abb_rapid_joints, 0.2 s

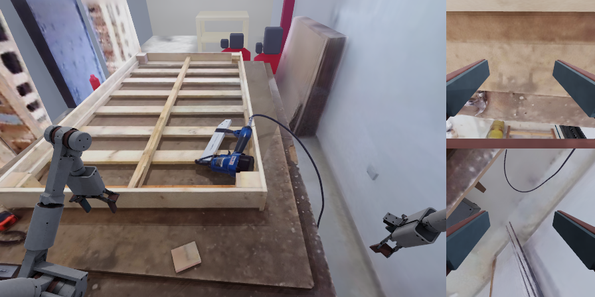R joints 110 -53 -82 -119 41 120 -26, 425 -471 117, 30 -2 -95, 59 -78 20, 78. L joints -115 -85 103 -113 -12 136 -18, 522 410 127, 0 2 -100, -1 -100 -2, 78. Torso joints 625. Base. Head 0 40. Camera 112 2 743, 77 0 -64, 0 -100 -1
T_ROB_R: MoveAbsJ [109.6,-53.2,-82.0,-119.1,41.2,120.0,-26.5], vmax, fine, tool0;
T_ROB_R: g_MoveTo 78.2;
T_ROB_L: MoveAbsJ [-114.5,-85.3,103.3,-113.3,-12.0,136.2,-18.2], vmax, fine, tool0;
T_ROB_L: g_MoveTo 78.2;
Set_torso [625.0];
Set_base [0.0,0.0,0.0];
Set_head [0.0,40.1];

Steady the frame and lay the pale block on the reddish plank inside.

T_ROB_R: MoveAbsJ [110.8,-53.7,-82.6,-119.1,41.4,120.7,-26.6], vmax, fine, tool0;
T_ROB_R: g_MoveTo 42.0;
T_ROB_L: MoveAbsJ [-114.3,-85.4,104.0,-113.7,-12.0,136.2,-18.1], vmax, fine, tool0;
Set_base [-0.1,0.0,0.0];
Set_head [0.0,40.0];
